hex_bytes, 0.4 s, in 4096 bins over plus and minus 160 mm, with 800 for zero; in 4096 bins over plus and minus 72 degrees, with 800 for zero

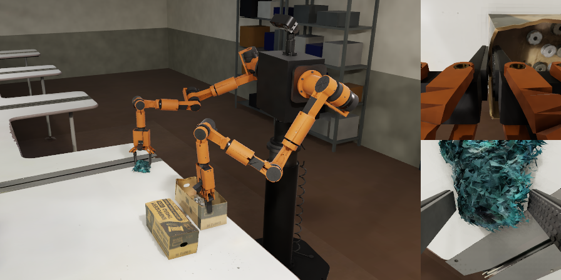R -360 899 2092, -1 100 1, -99 -1 15, 71. L -6 835 1491, 9 99 6, -44 -1 90, 3. Camera 926, 0 34 94, 100 0 0

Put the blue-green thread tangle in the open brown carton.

7F37F88627FD7FE7FE000800800800800800800F9A
